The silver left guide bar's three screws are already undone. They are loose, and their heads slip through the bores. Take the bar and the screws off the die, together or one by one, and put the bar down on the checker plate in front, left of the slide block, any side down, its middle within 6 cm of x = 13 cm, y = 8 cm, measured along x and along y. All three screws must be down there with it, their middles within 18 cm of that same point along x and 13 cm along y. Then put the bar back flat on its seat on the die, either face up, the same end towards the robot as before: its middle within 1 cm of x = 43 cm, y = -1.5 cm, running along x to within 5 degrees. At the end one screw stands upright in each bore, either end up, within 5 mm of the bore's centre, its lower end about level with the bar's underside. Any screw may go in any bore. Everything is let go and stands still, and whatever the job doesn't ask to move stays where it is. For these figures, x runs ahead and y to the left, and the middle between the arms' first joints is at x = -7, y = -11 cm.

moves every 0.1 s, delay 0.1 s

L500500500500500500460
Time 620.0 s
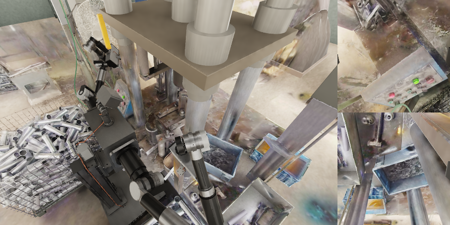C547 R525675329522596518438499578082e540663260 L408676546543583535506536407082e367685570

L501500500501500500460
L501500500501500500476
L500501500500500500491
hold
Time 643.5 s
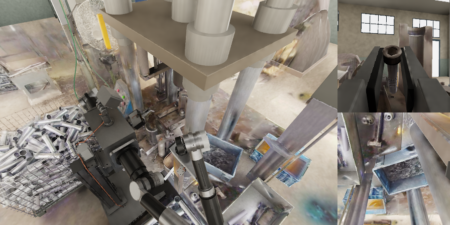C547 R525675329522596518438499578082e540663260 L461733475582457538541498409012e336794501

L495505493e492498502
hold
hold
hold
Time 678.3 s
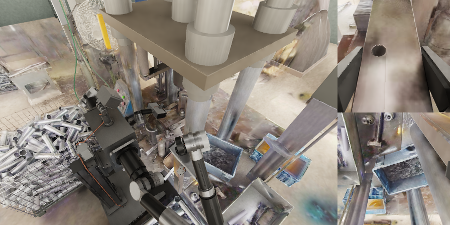C547 R525675329522596518438499578082e540663260 L500745493575539554558500419038e397789471

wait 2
L500513500497500503490e498501496
L498539499493500510490e493503491
L496544499492500511490e492503491
L498522499496500505490e496502495
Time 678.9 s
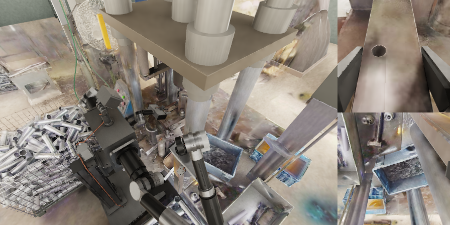C547 R525675329522596518438499578082e540663260 L499754493571548551558500418038e396789469

L500503500
L500502500
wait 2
L500501500500500501514
L500501500500500501514
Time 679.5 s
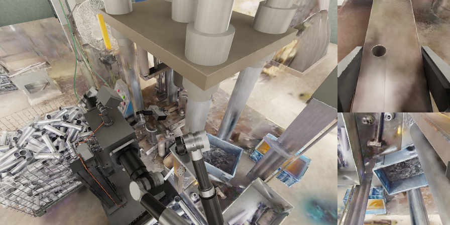C547 R525675329522596518438499578082e540663260 L499756493571550550558500418039e395790468

L500500500500499500511
hold
hold
hold
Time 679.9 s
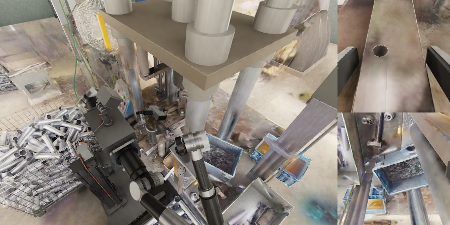C547 R525675329522596518438499578082e540663260 L499756493570550551559500419051e395789468

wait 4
L500489500502500498500e503499502
L501468500505499493500e508496504
L501464500506498492500e510496505
L500482499503499496500e505498503
L500496499
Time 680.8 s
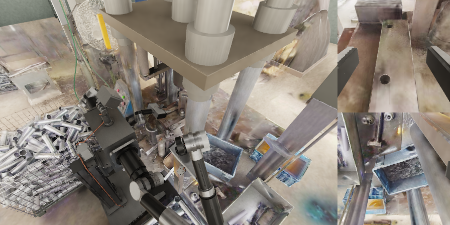C547 R525675329522596518438499578082e540663260 L499746493573542555560500420051e398788469

hold
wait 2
L498499503501499499500e497502503
L492498511503496496500e491505509
L485496519505492492500e482509516
